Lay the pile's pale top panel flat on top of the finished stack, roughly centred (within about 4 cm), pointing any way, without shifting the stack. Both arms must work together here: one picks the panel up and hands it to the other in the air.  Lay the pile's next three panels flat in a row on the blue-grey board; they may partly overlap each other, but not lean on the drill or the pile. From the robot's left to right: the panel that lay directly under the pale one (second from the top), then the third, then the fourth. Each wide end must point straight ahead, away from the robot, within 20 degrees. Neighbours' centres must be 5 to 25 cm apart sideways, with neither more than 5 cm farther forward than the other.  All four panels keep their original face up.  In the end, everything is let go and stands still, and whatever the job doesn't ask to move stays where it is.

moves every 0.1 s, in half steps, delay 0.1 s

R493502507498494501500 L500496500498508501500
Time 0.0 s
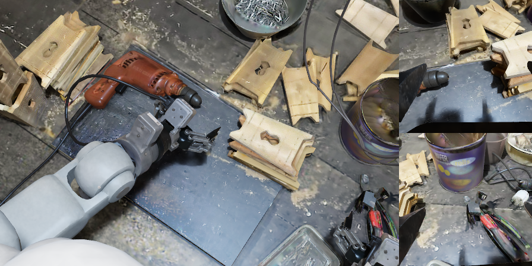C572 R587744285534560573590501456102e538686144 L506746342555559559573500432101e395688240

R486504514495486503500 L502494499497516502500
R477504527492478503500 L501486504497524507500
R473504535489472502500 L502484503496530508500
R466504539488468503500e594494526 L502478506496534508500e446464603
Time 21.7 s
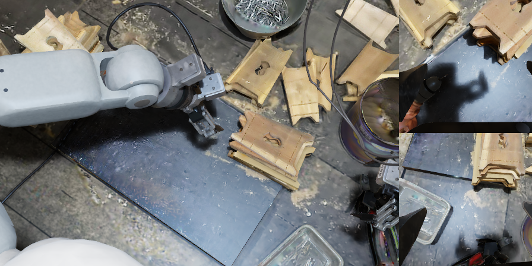C572 R577739298450585517533500594100e616633206 L514754344548587511522500403100e395660315

L552502485500536507500
L551504483500536507500
L551504486502538506500
L551502486502536506500
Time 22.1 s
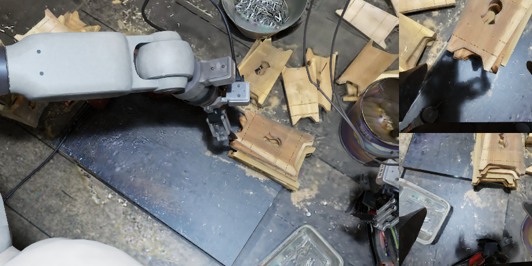C572 R577739298450585517533500594100e616633206 L524755340546589499498500400100e406658324

L549502484500536507500
L532500493501520504500e548476533
L525502498502516503500e544474531
L524506493503524505500
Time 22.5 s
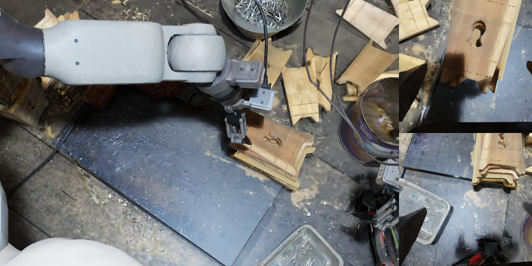C572 R577739298450585517533500594100e616633206 L532756337541591490476500403100e419655332

L533500488502524503500
L518500498501512502500
L512502499499508503500
L514502496501510504500e532482515
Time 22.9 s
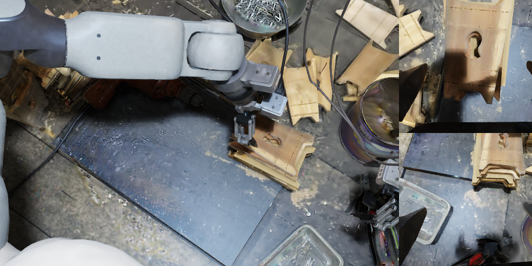C572 R577739298450585517533500594100e616633206 L536756335538591485464500407100e427653335

L520498494501512502500e534478516
L513500498501510502500
L509502499501508502500
L513500494501510502500
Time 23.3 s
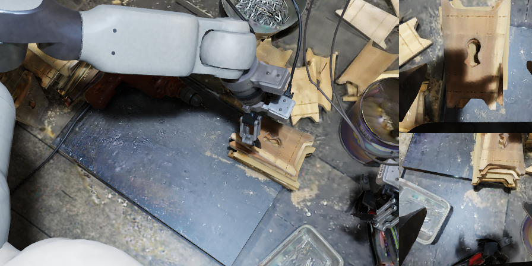C572 R577739298450585517533500594100e616633206 L540756334536592483457500410100e432650337

L513500494501510502500
L509500499
Le510486508
Le506486506
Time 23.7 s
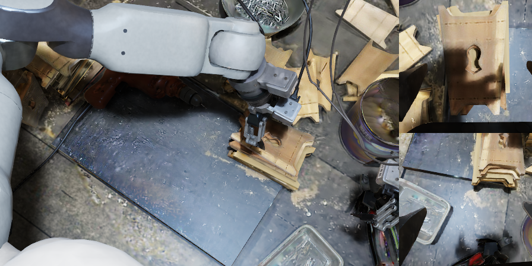C572 R577739298450585517533500594100e616633206 L542756333534592482453500412100e435650337

hold
hold
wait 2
L502512499
L500526500
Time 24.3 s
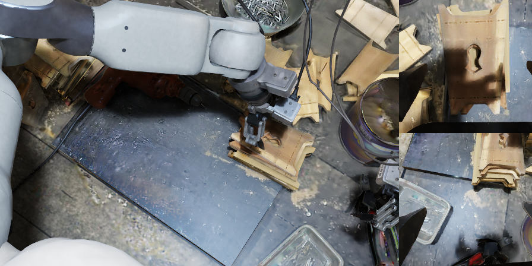C572 R577739298450585517533500594100e616633206 L542756333534592482453501412100e436649338

L496544498
L494550499
L494540499
L496532501
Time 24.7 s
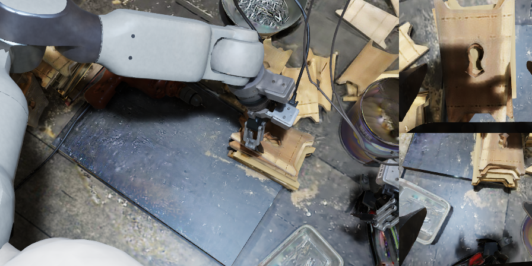C572 R577739298450585517533500594100e616633206 L542764333534592482453501412100e438652337

L498528501
L497526499e512502499
L497522499e510500501
L497518502
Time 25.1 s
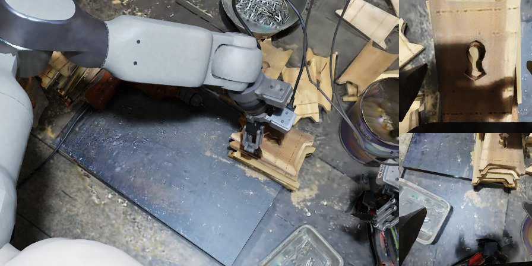C572 R577739298450585517533500594100e616633206 L542769333534592482453500412100e440654336

L498516501
L496518498
L496518498
L497512499
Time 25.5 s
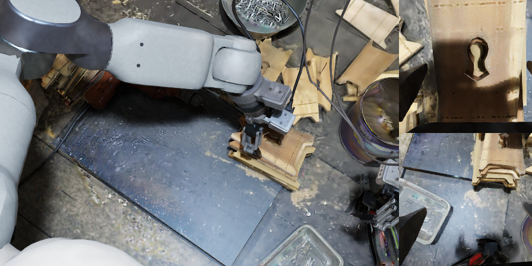C572 R577739298450585517533500594100e616633206 L542772333534592482453500412100e442654336

L497506499
hold
L497502499500500500468
L497502499500500500468
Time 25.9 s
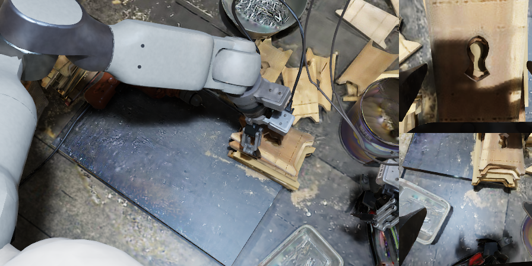C572 R577739298450585517533500594100e616633206 L542773333534592482453500412092e442655336

L497502499500500500477
L497502499500500500480
L497502499500500500480
L497502499500500500480
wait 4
L496480501499498503490
L493460500
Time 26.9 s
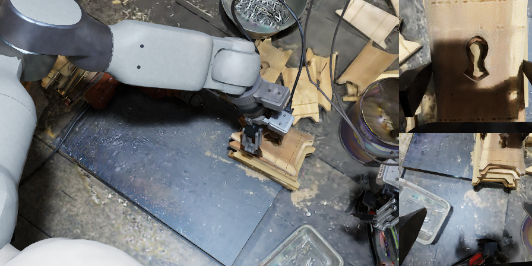C572 R577739298450585517533500594100e616633206 L540772333533593482454500411089e439654336

L477458501501484497490
L457470500501472497490
L433490494497468499490
L437494489498466497490
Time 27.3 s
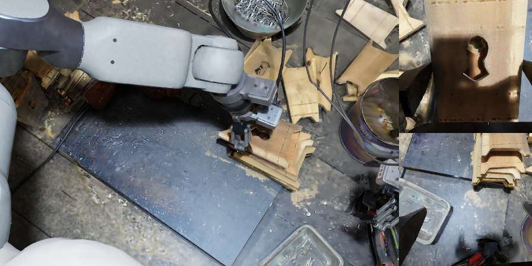C572 R577739298450585517533500594100e616633206 L532767334536593489470501405089e428653335

L463496491499480498490
L462496489497480499490e462486494
L455492496499470498490e448484491
L454500499501482502490
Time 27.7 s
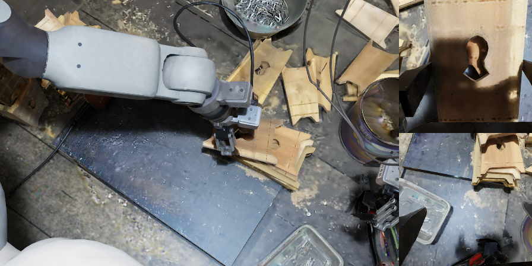C572 R577739298450585517533500594100e616633206 L521767335538592497490501400089e416652332

L460500490500482500490
L450496497499470498490
L455500496498478501490e466482492
L461498495499480498490e471480495
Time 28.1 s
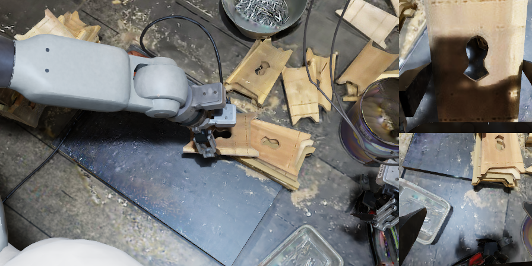C572 R577739298450585517533500594100e616633206 L511768334537593502506500400089e406650328

L451494499501472497490
L453502498498480501490
L463500491499480498490
L454496499501468497490
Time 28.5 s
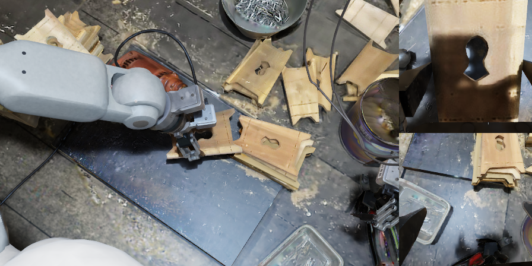C572 R577739298450585517533500594100e616633206 L503768334537592508521501402089e400648326

L457500497498480501490e477480494
L465498494499482498490e481478496
L449496503501470497490
L455502496498480501490
